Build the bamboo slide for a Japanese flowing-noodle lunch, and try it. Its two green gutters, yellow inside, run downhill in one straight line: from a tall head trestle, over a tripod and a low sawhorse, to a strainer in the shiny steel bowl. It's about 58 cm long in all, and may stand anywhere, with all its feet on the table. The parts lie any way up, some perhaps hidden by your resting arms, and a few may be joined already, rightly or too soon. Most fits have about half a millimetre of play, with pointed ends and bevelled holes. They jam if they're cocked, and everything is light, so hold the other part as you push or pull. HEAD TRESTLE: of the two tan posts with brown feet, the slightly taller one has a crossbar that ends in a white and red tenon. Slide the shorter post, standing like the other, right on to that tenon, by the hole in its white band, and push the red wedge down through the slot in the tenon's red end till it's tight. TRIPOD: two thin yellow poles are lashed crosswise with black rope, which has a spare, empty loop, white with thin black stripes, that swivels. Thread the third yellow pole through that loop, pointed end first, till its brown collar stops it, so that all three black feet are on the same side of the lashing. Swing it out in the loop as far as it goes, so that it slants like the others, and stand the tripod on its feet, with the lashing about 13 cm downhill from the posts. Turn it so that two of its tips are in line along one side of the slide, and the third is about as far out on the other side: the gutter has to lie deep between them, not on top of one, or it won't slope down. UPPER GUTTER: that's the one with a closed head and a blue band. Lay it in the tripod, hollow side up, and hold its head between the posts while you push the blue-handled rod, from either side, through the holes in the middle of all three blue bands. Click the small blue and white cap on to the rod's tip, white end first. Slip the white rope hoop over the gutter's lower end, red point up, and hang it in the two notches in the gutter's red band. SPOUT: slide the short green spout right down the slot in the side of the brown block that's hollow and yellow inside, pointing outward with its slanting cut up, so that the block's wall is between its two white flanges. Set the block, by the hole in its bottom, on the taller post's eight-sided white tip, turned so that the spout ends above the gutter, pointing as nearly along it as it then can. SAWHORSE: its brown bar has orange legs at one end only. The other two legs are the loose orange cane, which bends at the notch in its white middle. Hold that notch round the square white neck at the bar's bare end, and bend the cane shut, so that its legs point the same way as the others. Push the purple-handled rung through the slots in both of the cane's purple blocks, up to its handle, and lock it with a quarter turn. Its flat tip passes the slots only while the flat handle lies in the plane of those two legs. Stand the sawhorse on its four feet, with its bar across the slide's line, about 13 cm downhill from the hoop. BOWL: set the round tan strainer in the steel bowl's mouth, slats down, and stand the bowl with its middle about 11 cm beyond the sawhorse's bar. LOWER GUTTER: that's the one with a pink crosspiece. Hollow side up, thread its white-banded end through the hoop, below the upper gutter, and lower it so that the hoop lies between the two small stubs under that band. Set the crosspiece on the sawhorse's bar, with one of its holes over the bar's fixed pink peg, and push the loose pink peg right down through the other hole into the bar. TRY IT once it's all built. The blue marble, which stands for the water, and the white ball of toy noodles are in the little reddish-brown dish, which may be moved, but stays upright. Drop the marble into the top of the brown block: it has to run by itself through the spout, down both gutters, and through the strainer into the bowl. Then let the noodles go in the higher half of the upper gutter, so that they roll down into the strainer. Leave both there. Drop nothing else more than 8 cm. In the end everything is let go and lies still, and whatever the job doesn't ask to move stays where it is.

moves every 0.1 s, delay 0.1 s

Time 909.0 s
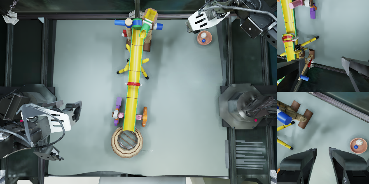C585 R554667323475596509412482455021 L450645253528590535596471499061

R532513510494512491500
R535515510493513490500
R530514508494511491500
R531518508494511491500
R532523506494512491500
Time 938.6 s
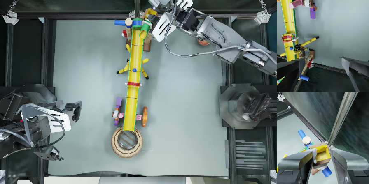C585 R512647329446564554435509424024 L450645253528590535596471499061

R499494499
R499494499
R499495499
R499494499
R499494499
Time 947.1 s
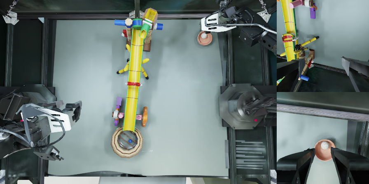C585 R578693333495596528401499486029 L450645253528590535596471499061

R509520487498502498500
R508517488
R506515491
R505515493
R504515495
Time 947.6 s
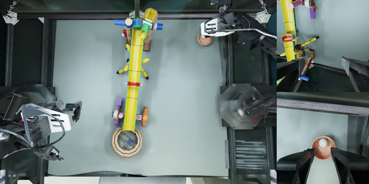C585 R579697331496596528401499487029 L450645253528590535596471499061

R504517495
R504518495497501499500
R505516494497501499500
R505513494497501499500
R506511494497501498500
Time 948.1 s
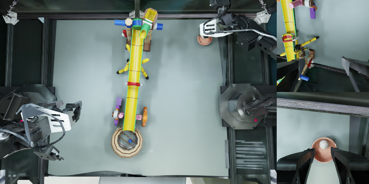C585 R579699332495596529401499487029 L450645253528590535596471499061

R506511494497501498500
R506511493497501498500
R506509494498501499500
R506510494497501499500
R505510494497501498500
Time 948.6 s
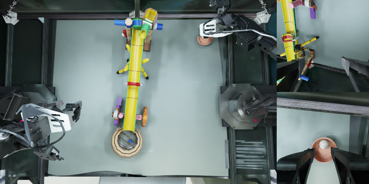C585 R579699332495596529401499487029 L450645253528590535596471499061

R506509494497501498500
R506509494497501498500
R505509494
R505509494
R505509495
R505509495
R505509495
R505509495
R505508495
R505508495
R505508495
R505508495
R505509495
R504507495
R504507495
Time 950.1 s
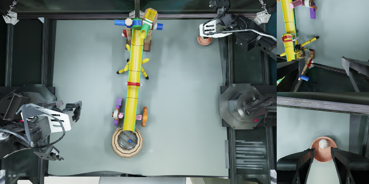C585 R579700331496596528401499488029 L450645253528590535596471499061

R504507495
R504507495
R504507495
R504507495
R504507495
R503505496
R502503498
R502501499
R502501499
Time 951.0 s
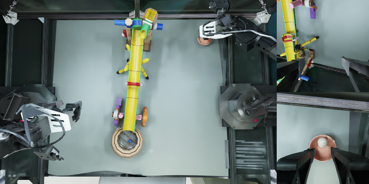C585 R580702330497596526401500488029 L450645253528590535596471499061

R501501500
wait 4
R501505501
R501508503
R500510503
R500507502
R501507501
R501507502
